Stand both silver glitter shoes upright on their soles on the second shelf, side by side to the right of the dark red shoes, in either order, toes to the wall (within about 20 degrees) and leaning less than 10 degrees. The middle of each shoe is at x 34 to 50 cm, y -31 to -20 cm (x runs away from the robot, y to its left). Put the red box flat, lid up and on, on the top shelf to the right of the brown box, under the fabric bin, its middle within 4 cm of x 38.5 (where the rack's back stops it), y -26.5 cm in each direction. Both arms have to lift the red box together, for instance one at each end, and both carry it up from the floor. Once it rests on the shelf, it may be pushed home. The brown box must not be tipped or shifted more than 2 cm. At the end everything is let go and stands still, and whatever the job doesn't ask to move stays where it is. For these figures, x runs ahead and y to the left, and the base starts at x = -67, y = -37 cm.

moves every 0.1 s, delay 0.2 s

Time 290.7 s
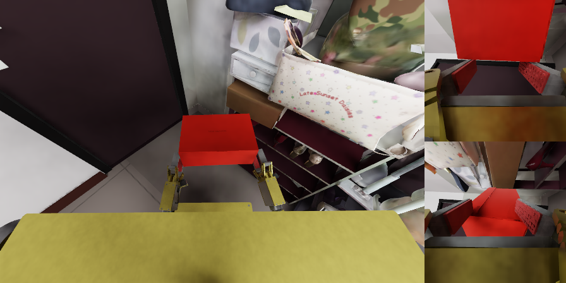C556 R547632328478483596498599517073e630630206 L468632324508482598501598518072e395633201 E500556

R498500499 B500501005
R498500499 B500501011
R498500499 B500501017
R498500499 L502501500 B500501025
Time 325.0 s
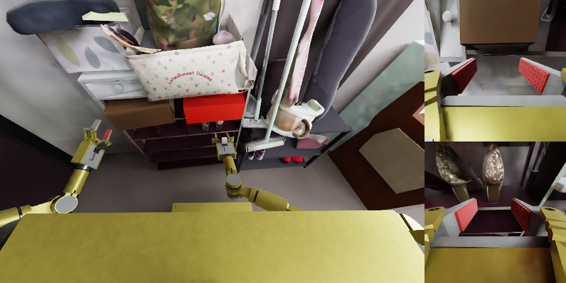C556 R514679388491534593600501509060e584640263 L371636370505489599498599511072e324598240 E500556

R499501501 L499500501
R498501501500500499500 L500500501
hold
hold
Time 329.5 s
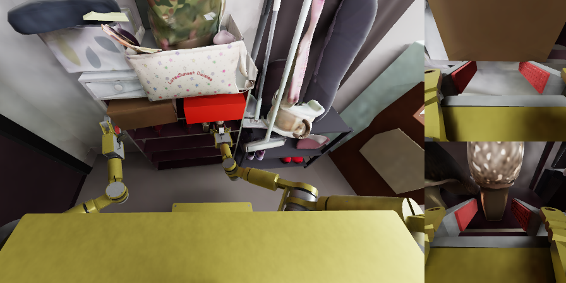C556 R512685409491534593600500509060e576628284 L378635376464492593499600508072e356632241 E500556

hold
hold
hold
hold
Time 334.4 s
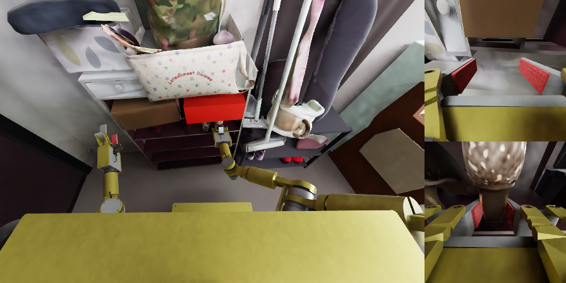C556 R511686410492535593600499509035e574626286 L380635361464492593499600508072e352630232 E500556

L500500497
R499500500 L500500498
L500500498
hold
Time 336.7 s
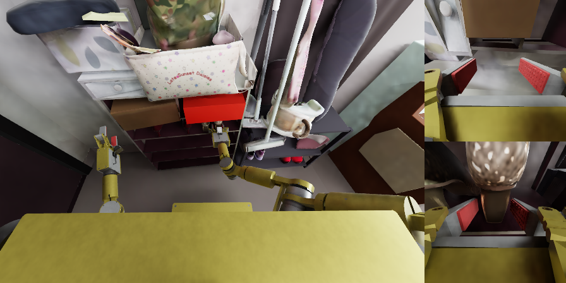C556 R508685409492534594600499509057e573626285 L380636359464492593499600508072e351629232 E500556

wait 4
R501499495
R502497489
R501498490
R501498490
R501497488
R501498488
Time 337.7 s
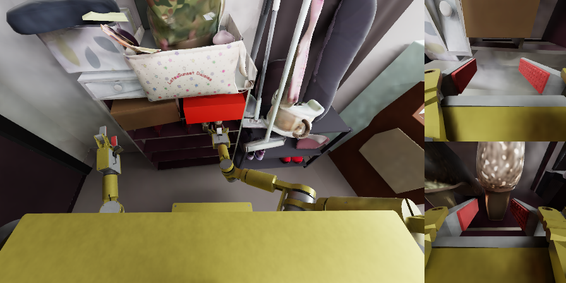C556 R508683406492534594600499509057e575629282 L380636359464492593499600508072e351629232 E500556

R501498488
R502497487
R502497486
R501497486
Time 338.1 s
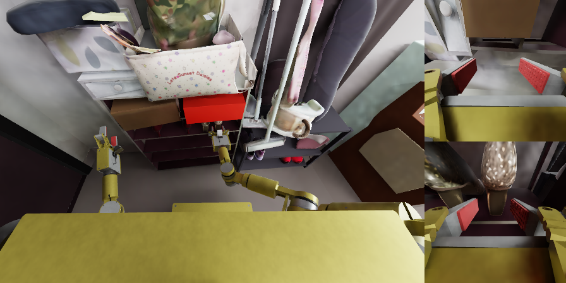C556 R509681400492534594600499509057e577633276 L380636359464492593499600508072e351629232 E500556

R501497488
R501498488
R501497487
R501497488
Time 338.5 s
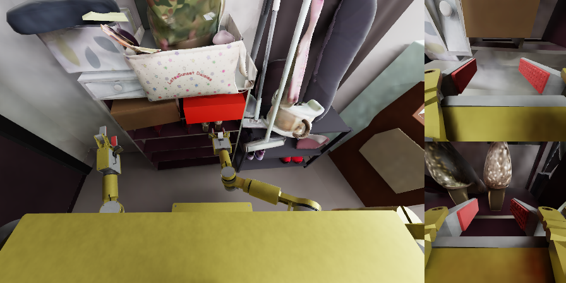C556 R509680395492534594600499509057e579635271 L380636359464492593499600508072e351629232 E500556

R500498489
R500498490
R501498491
R501499493
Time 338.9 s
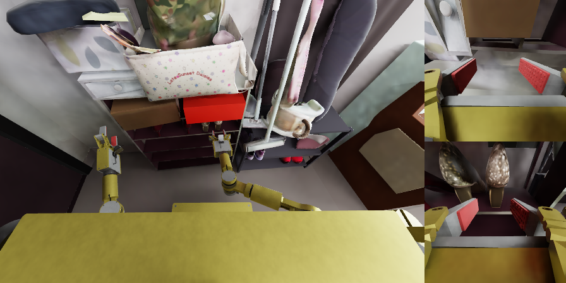C556 R510678390492534594600499509057e581638267 L380636359464492593499600508072e351629232 E500556

R501499494
R500498494
R500499494
R500499494
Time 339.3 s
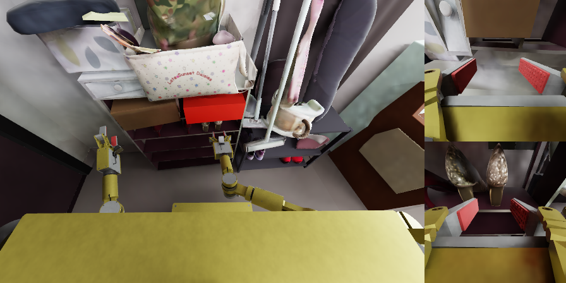C556 R510678387492534594600499509057e581638265 L380636359464492593499600508072e351629232 E500556

R500499494
R500499495
R501499496
R501499497
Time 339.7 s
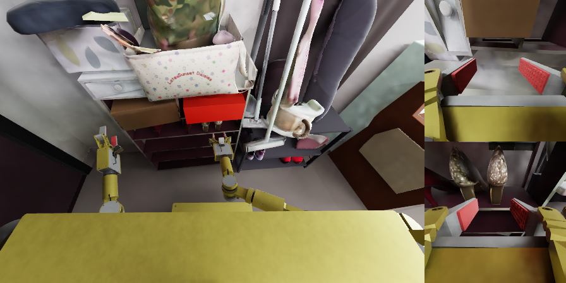C556 R510677385492534594600499509057e582639263 L380636359464492593499600508072e351629232 E500556

R500499497
R500499497
R500500497
R500500497e498502493
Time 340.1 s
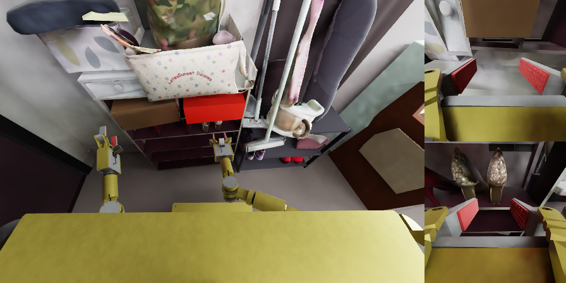C556 R510677384491534594600499509057e582640262 L380636359464492593499600508072e351629232 E500556

R500499498e498502492
R501500498
R500500498
R500500498
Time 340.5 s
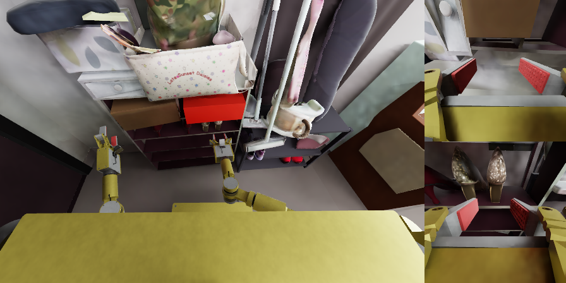C556 R511677383492535593600499509057e582640260 L380636359464492593499600508072e351629232 E500556

R500499497
R500499497
R500500498
R500500498
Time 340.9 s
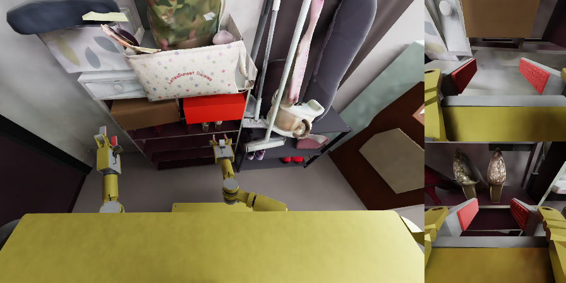C556 R511677382492535593600500509057e582640259 L380636359464492593499600508072e351629232 E500556

R500499498
hold
hold
hold
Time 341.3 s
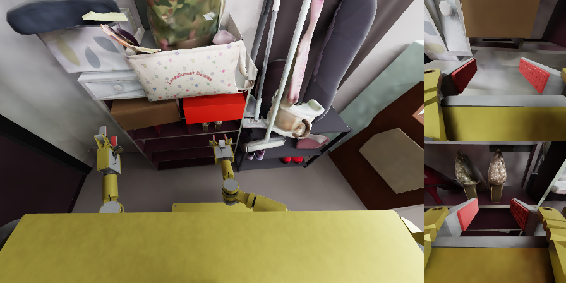C556 R511676381491535593600500509057e582640258 L380636359464492593499600508072e351629232 E500556

hold
hold
hold
hold
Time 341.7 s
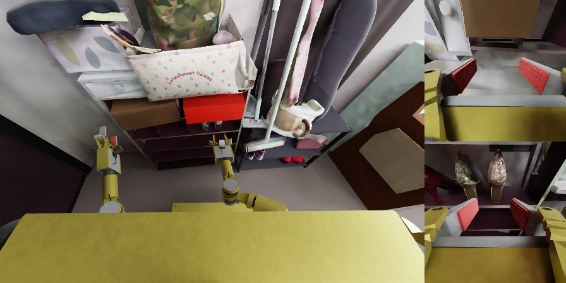C556 R511676381491535593600500509057e582640258 L380636359464492593499600508072e351629232 E500556

hold
hold
hold
hold
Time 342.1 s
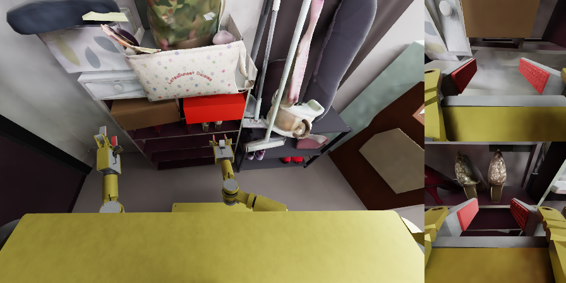C556 R511676381491535593600500509057e582640258 L380636359464492593499600508072e351629232 E500556

hold
hold
hold
hold
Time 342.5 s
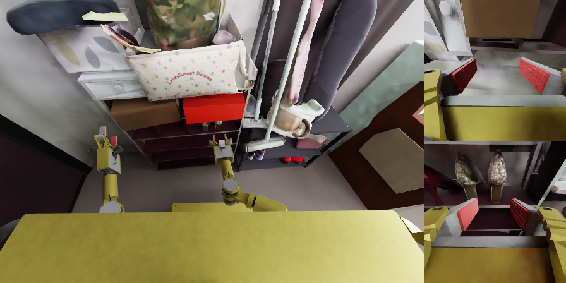C556 R511676381491535593600500509057e582640258 L380636359464492593499600508072e351629232 E500556

done
